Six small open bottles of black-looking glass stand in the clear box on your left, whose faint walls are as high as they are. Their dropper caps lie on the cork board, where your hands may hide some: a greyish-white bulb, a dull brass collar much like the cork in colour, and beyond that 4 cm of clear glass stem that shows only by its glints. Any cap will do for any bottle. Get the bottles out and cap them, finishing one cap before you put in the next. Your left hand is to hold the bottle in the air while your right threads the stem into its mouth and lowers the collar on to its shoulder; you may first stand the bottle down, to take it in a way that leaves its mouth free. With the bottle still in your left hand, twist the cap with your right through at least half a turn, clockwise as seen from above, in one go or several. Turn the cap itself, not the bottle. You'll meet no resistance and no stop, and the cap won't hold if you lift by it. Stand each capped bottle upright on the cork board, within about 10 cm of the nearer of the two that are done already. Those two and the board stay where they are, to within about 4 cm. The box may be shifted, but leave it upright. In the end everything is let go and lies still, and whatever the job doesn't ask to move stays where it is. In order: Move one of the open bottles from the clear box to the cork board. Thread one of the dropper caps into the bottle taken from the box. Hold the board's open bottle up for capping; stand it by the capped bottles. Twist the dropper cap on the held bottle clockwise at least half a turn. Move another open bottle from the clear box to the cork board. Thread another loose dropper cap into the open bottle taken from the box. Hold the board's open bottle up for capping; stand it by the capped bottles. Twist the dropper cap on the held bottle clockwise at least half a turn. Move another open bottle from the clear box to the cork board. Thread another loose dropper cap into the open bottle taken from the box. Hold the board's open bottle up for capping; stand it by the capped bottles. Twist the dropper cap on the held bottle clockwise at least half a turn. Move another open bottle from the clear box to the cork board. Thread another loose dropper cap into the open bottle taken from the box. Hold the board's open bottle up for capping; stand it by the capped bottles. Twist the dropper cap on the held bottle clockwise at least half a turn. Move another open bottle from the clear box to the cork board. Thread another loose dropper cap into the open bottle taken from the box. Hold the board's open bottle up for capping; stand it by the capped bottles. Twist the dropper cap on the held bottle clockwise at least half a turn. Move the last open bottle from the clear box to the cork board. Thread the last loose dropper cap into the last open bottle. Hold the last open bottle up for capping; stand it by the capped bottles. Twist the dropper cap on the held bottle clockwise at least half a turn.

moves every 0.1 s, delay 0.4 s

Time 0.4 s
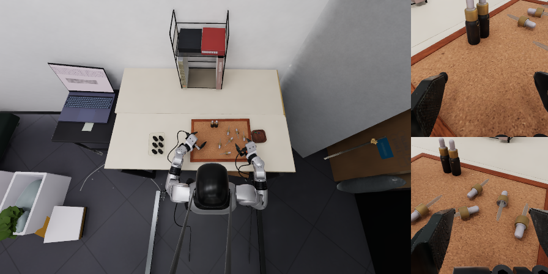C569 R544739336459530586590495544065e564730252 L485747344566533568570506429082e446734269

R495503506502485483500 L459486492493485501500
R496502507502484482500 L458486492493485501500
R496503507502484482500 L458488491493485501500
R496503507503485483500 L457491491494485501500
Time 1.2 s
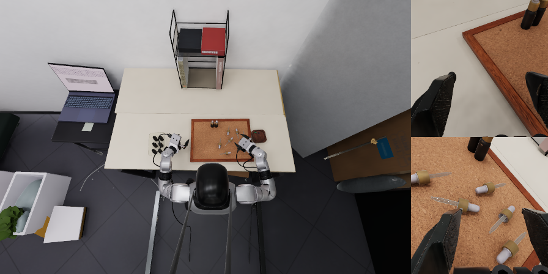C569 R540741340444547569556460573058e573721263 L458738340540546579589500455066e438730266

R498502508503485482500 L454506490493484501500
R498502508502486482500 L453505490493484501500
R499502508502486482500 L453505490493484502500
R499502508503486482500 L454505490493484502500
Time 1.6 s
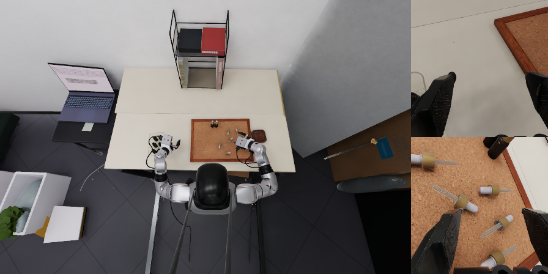C569 R538742342442556559531449580058e574718270 L444737338525552582596500471066e435728265

R500502508503485482500 L462504491494487502500
R499501509503485482500 L469503493496490502500
R500500509503485483500 L480501496498494501500
R499501509503486483500 L487500497499496501500
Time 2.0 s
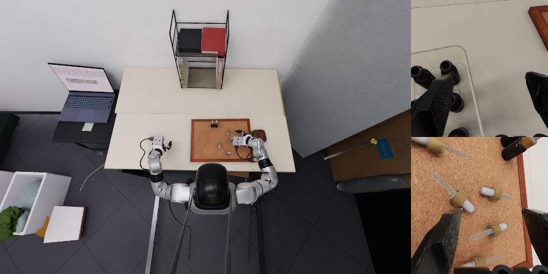C569 R536743344445567549503443582058e573714277 L430739335511559580599499487066e433726264

R498501509503485483500 L491499498499497502500
R498500509503485483500 L493498498499497502500
R499500509503485483500 L493498498
R499501509503486483500 L494499498e496496496
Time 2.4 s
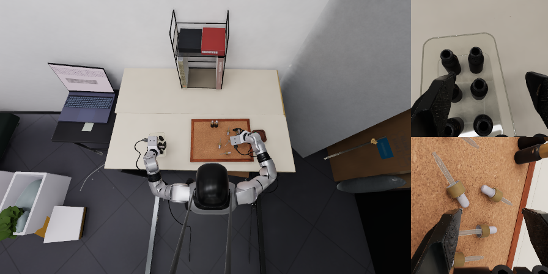C569 R535744347451577541475443578058e571710284 L423740334504562578600499496066e431724264

R499501509504486483500 L495498499e496496495
R499501509504486482500
R498501510503485482500
R498500510503485483500
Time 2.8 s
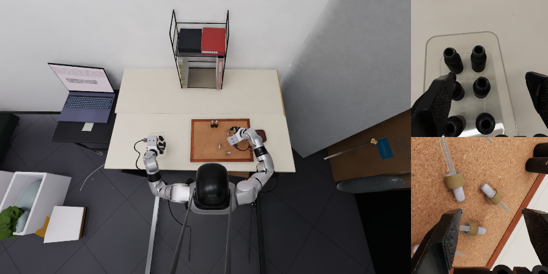C569 R534745349461585534448449569058e567707290 L421740334502563578600500498066e431724264

R500500510503486483500
R500500510504486483500
R498499511504485483500
R498499510504486483500
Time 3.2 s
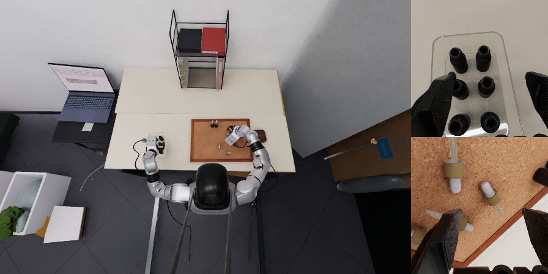C569 R533746352474591531426460554058e562704296 L421739333501563578600501498066e430723264

R500498508503491489500
R501498508503491489500
R499497510503490488500
R498496509503491490500
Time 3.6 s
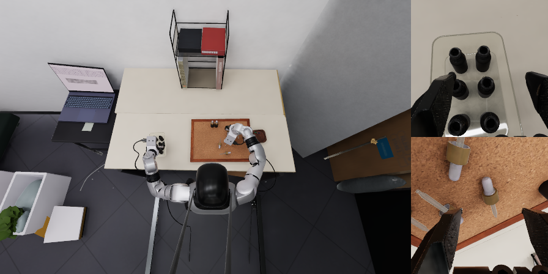C569 R532747354487595529410476537058e556701301 L421739333501563578600500499066e430723264

R501497508503493490500
R500496508503493491500 Le497497496
R499495507503494493500 Le496496495
R501494506502497496500
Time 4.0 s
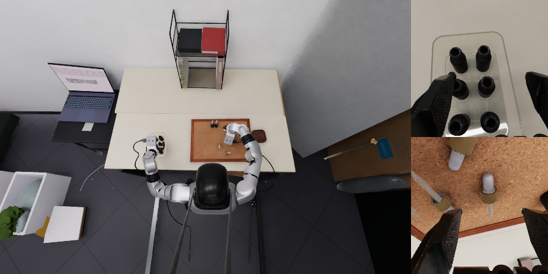C569 R531748356497595530403489524058e551699303 L421739333501563578600501499066e430723263

R501494505 L502501501
R500493505
R500493505
R499492505
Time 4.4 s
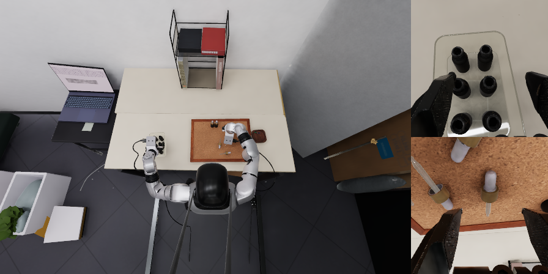C569 R531749357504595531401499515058e548697305 L420739333500563578600501499066e429722263

R500494504
R500497502
hold
hold
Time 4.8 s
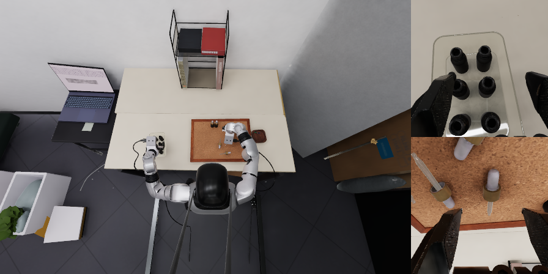C569 R531748358504595531401500514058e547697305 L421739333501563578600501499066e429722263

hold
R499502500 L500501501501501500500
R499504500 L500503502502501500500
R499511499501501500475 L500508504503500500467
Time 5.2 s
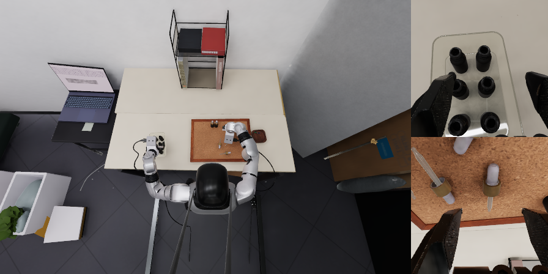C569 R531748358504595532401500515058e547696305 L421740333501563578600501499066e429722262

R500517497500501499475 L499512506504500500467
R500520497500500499487 L498516506504500501480
R500519498 L497516505503500501500
R500518499 L499515504
R501517499 L499514503
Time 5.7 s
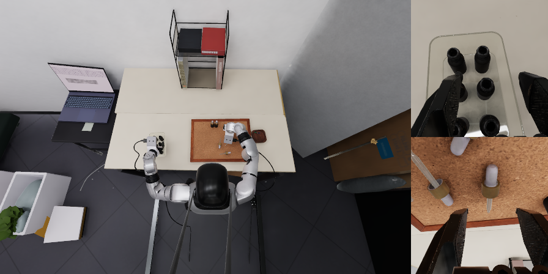C569 R531749358504594533401499516041e547697305 L421741334502561579600500498045e430723261

R502513499 L499510501
R503510499 L499507500
R502506499 L499504500501500501466
R502504499 L500502500500500501466
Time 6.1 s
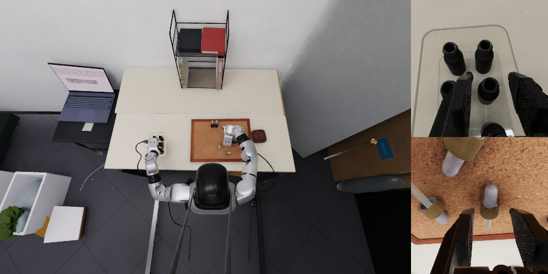C569 R530755358504594533401499515034e546700305 L421747336502559581600500498034e432725260

R501503499500500500466 L500500500500500501481
R501503499499500500466 L500500499499499500486
R501501498499500500481 L500491499500500500486
R502500498499500499482 L500482499501500500486
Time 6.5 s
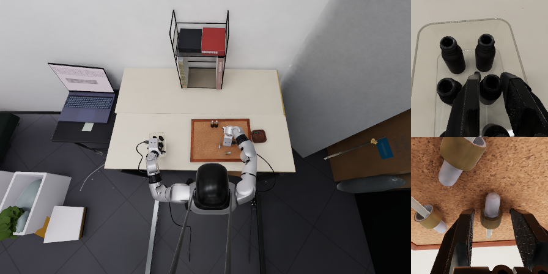C569 R531758358505594533401499515034e546701304 L421749336502558581600500498017e432726259

R500492498500500500482 L500468500
R500486498 L502459501504500500490
R497485498 L502465500504500500490
R495483497498500505490 L506472499503502499490
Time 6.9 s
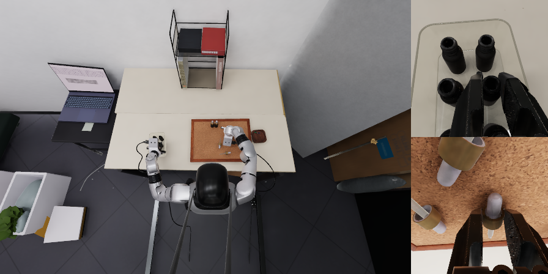C569 R531758358505594533401499515019e546701304 L420748336501559581600501498015e432725260

R494479497498502508490 L511474501503504499490
R494480496497503512490 L523481504502508500490
R492484496497504514490 L533491505501511500490
R491486496497504515490 L540497506501514500490
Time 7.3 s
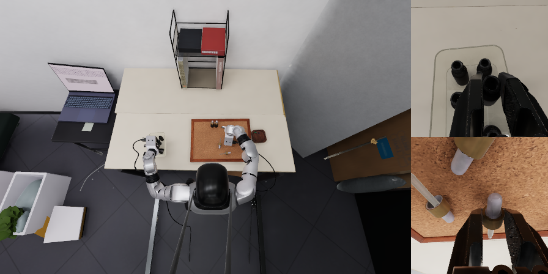C569 R532754358506594533401500516019e548700304 L421737336501556583600501498015e430723262

R491486495497505515490 L543500507500516500490
R492487494497505515490 L544499507500516500490
R492487495497505516490 L545499507500516500490
R492486496497505516490 L545500506500516500490e500497510
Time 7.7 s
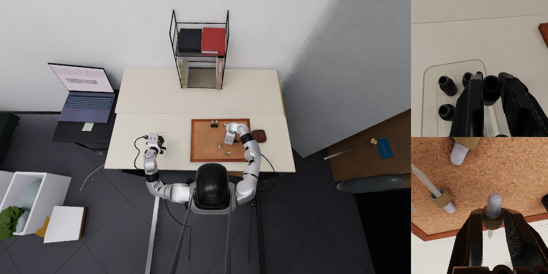C569 R531748357496595531403489521019e551698304 L428731337509554584599501489015e429721265

R492486496496505515490 L545501506500516499490e500496510
R492486495495505515490 L545503503500517499490
R493486495494505515490 L544505501500516499490
R495486495494506515490 L542509497500516500490
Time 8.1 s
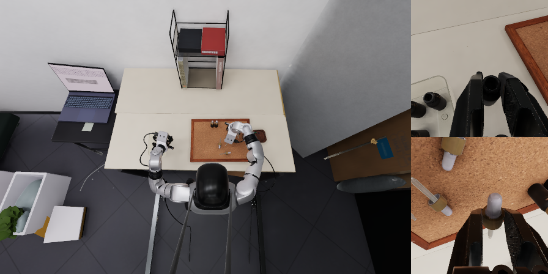C569 R530744355483594528408475529019e554698303 L442730340524554581596501471015e430722268

R495486495494506515490 L543511494501517499490
R494485495495506515490 L543512492501517500490
R494486496494506515490 L542513492501516500490
R494485496494506514490 L540513493501514501490
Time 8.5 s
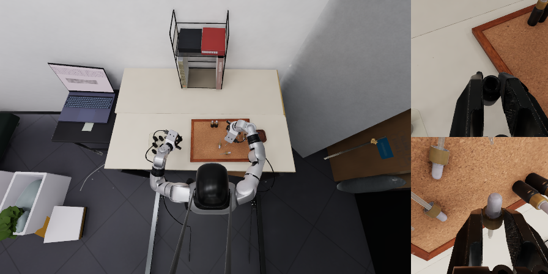C569 R528740354470592525415463536019e556698302 L457732340539555574588501453015e430721271

R494485496493506514490 L540512493501514501490
R495485496493506514490 L534512494500510502490
R495485496493506514490 L528514495499507503490
R496485496492506514490 L518514498499503502490
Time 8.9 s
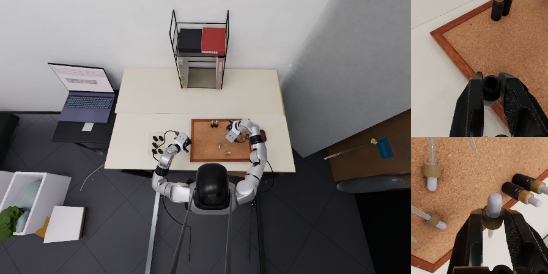C569 R527736352458588522424453545019e558698301 L471738336553555564578499437015e432723272

R496485496492506514490 L509514500
R495485495492506514490 L503509502
R495485495492506514490 L502506502
R494485494492505513490 L502501502501500500527
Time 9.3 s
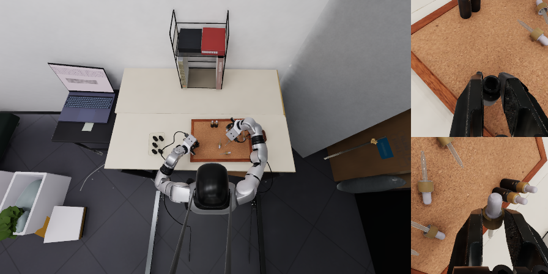C569 R525732351447583518435447554019e558698300 L482743333559558557570499428015e435725273

R493486493492504513490e508496496 L501500502501500500527
R493487491491504513490e510496495 L501502501502502499520
R491490490490504513490 L501503501503504498500
R488489489490504513490 L501507501505509495500
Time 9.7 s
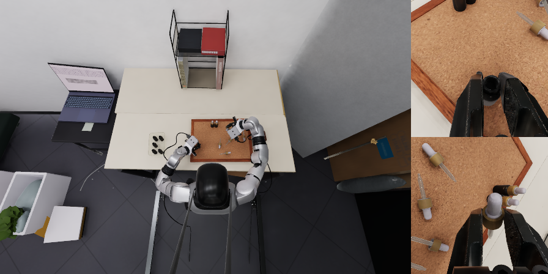C569 R524728350437576515448444565019e560699300 L483746333559558556569500428018e435726273

R491489490491504512490 L502509501507513492500
R492488491491504512490 L501512501509516490500
R491487491491504513490 L502511501510517490500
R492486491490504513490 L501510501510515491500
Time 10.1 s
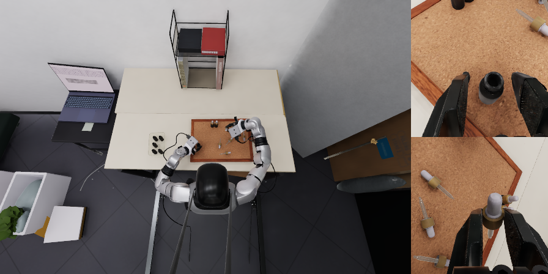C569 R522724347428569512460445573019e562698298 L483748333561557555567499426040e435726271

R492486491490504512490 L501510500508513492500
R492486491490504512490e508496495 L501506500506509495500
R492487490489504512490e508495494 L501502500504505498500
R492489489488503512490 L503499500502503499460
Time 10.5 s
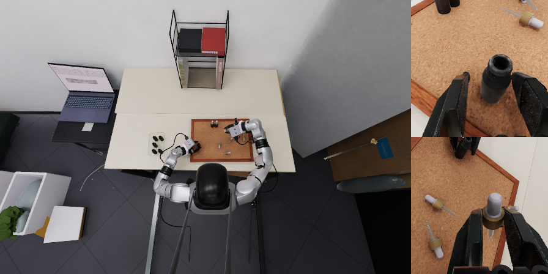C569 R519722344421561509470450581019e564699296 L483753333576544547553498415040e434726269

R490489490488502512490 L504498501501502499460
R493489490488503511490 L503498501501501499474
R493488491489504511490 L503498501501501499479
R493487490488503509490 L503494500501501500479
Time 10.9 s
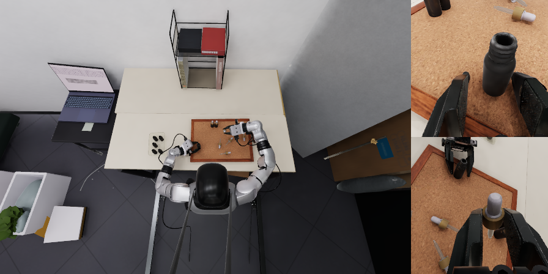C569 R517718341415552506481457588019e567699294 L482756333583537542545500411033e436727269

R493486491487503508490 L503491500501501500479
R494487491486503506490 L507482500501506500490
R494487491486502505490 L511475501500510500490
R493487490486502505490 L518468500500516499490
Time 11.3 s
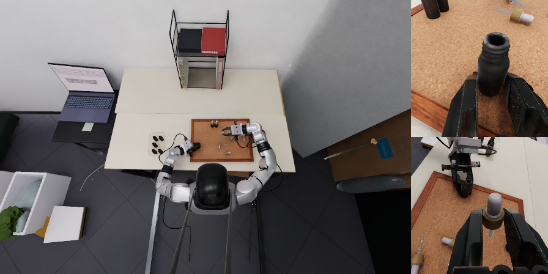C569 R514716338410543503489469594019e568699293 L483755333583537541544500410022e436727270

R493487490486502505490 L524468497499520499490
R489490491489502504490 L528473496498521499490
R486491494492501503490 L526481497497518499490
R487493495495501503490 L520490497497514499490
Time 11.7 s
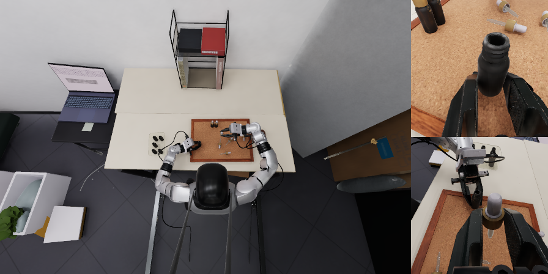C569 R512713335407538500494484599019e569698292 L485749333586538535537502407022e435725273

R486495496497500502490 L517493498498511499490
R487497497 L515495499499510500490
R487497498 L515495500500509500490
R489497498 L512496501500507500490
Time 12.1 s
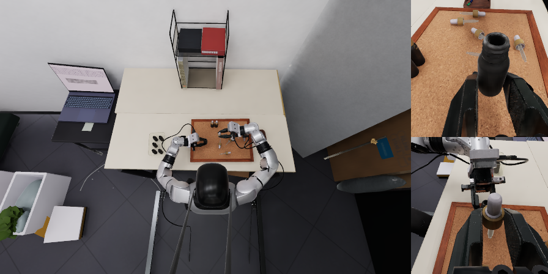C569 R509710333406535498497497600019e569697292 L494740333592537513513502401022e438721283

R491497498 L510496501500505500490
R493497498 L507496501500504500490
R493496498 L507496501500504500490
R493496498 L507496501500504500490
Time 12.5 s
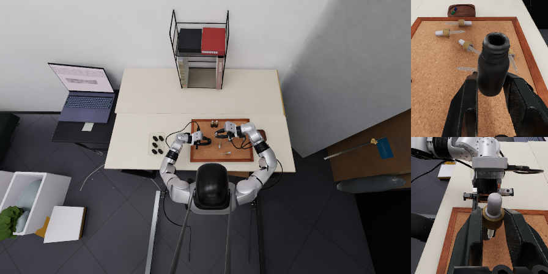C569 R504710332406535498497498600019e568697294 L500737332593536501501501400022e442720289

R492496498 L508496501501505500490
R493496498 L507496501501504500490
R496496498 L505497501
R498496498 L502497501
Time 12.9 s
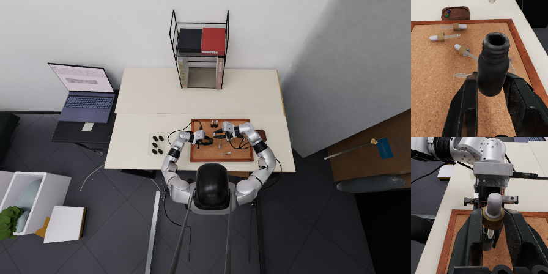C569 R502710332406535498497498600019e567697294 L502737332593537496496500400022e444719291

R498496498 L502497501
R499496499 L502497501
R499496499 L501497501
R499497499 L501497501
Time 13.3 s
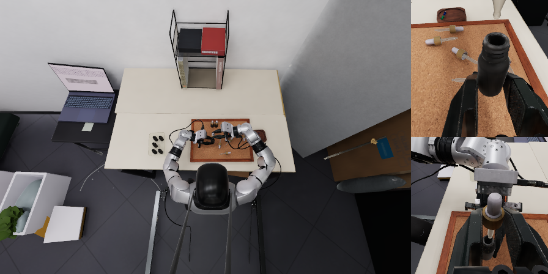C569 R501710332406535498497498600019e566697295 L504737332593537493492500400022e446718293

R499497499 L501497501
L501498501
hold
hold
hold
